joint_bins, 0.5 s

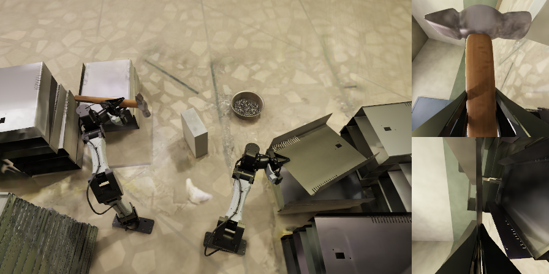R joints -7 73 59 3 64 90, 321 -420 337, 33 -94 -9, -19 2 -98, 3. L joints 35 92 84 4 66 79, 434 342 391, 86 -52 -3, -16 -21 -97, 39. Camera -258 -193 1364, 52 11 -85, 21 -98 0

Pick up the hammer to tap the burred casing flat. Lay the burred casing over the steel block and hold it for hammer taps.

128 128 129 125 127 130 0 128 140 139 138 128 123 0
